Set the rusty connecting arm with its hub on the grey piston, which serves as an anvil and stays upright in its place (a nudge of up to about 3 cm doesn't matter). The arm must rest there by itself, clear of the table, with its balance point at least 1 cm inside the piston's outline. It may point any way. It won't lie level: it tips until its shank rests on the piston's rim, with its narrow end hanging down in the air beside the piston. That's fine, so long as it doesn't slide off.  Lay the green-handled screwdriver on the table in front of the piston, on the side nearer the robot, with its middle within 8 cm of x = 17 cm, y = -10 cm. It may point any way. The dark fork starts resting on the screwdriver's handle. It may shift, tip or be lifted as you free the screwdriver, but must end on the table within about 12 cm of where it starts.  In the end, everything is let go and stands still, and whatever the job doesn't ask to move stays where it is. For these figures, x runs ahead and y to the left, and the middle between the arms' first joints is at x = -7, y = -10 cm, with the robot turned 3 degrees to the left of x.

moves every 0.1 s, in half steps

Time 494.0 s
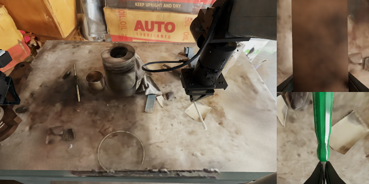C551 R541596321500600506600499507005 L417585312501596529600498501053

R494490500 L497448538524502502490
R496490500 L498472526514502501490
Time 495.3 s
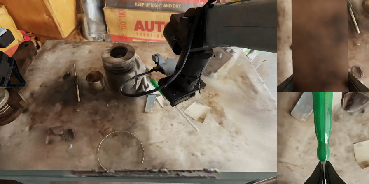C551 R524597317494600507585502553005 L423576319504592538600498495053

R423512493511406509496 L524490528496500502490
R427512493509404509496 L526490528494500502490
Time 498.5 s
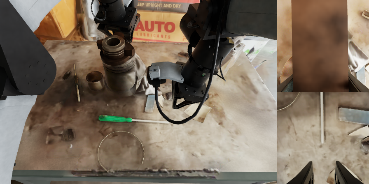C551 R525589313478598500505501600028 L489574365514595529594497466053

R504478494 L480482495504496506490
R504478498 L486482495502496504490
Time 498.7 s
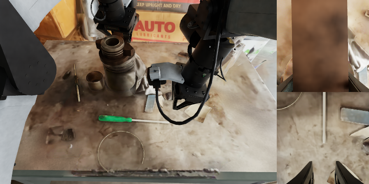C551 R525589312478598499504502600028 L488574365512595529594498467053

R504478500 L490482495
R502480500 L492482495
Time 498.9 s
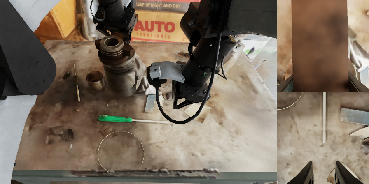C551 R525588312478598500503501600028 L487575364511595529595499468053

R502484500 L494482496
R502494498 L496480500
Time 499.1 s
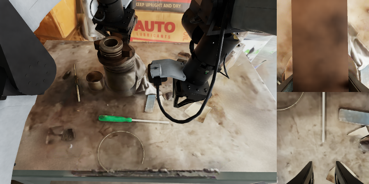C551 R525586312478598501503500600028 L487575364510596528595499468053

L498480502506500498490
L498480502506500498490
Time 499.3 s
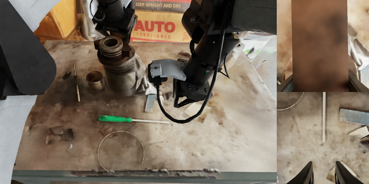C551 R525586312478598501503500600028 L487575364510596528595499468053

L498482502
L498484502
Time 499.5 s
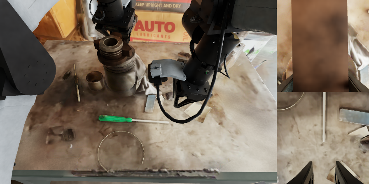C551 R525586312478598501503500600028 L487574364510595528595499468053

L498486502
L500492502
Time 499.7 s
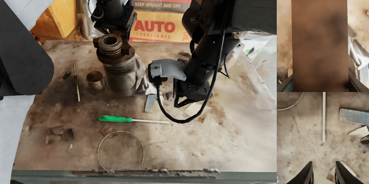C551 R525586312478598501503500600028 L486572364511595530595499468053

hold
L502506502
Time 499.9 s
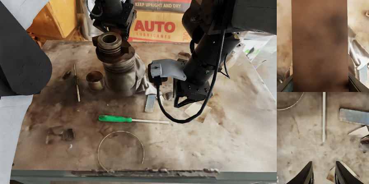C551 R525586312478598501503500600028 L486571364511595531595499468053

L504510504
L504512504
L504512504
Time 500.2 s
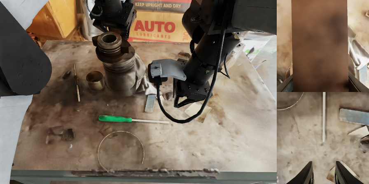C551 R525586312478598501503500600028 L486571364511595531595499468053

L504522504498500500505
L504534504
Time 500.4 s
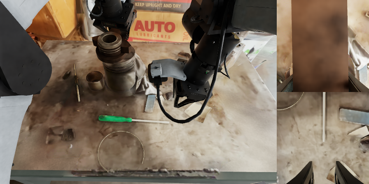C551 R525586312478598501503500600028 L486572364511595531595499468053

L502542502
L502542500
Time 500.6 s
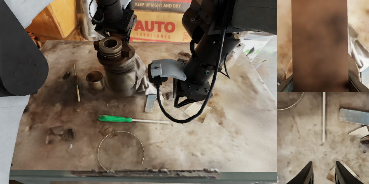C551 R525586312478598501503500600028 L486577364510595529595500468053

L502532500498500500500
L502518504498500500500
